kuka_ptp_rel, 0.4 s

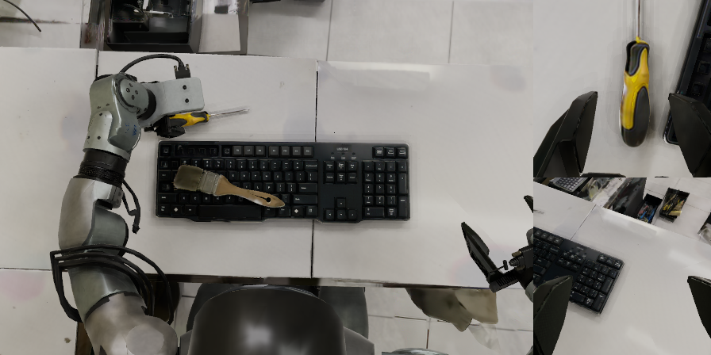R joints 9 -38 -68 -49 16 73 84, 177 -275 242, 74 34 -58, 41 -91 -1, 82. L joints -60 43 -38 41 7 16 -72, 332 175 46, 6 -34 -94, -98 -20 1, 52. Camera 164 13 878, 8 1 -100, 4 -100 -1

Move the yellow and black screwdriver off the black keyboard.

L: PTP_REL {A1 -0.90, A2 -3.87, A3 -0.30, A4 10.37, A5 0.98, A6 -6.42, A7 2.79}
L: GRIP(51.3)
